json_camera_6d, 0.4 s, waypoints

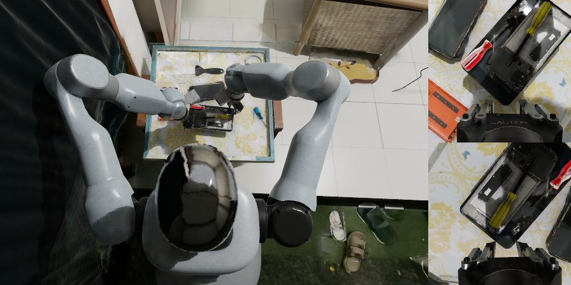R 80 -143 1328, -1 26 97, -56 -80 20, 37. L -110 -76 1305, 12 20 97, 57 79 -24, 37. Camera 1278, 1 -30 -95
{"right": {"position": [0.080, -0.143, 1.328], "rotation": [-0.826, 0.543, -0.156, -0.564, -0.800, 0.204], "gripper": 0.037}, "left": {"position": [-0.110, -0.076, 1.305], "rotation": [0.816, -0.577, 0.022, 0.565, 0.791, -0.235], "gripper": 0.037}}

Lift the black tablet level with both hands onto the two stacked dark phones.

{"right": {"position": [0.045, -0.231, 1.356], "rotation": [-0.718, 0.657, -0.229, -0.694, -0.702, 0.160], "gripper": 0.021}, "left": {"position": [-0.096, -0.154, 1.320], "rotation": [0.721, -0.693, 0.021, 0.680, 0.701, -0.215], "gripper": 0.021}}
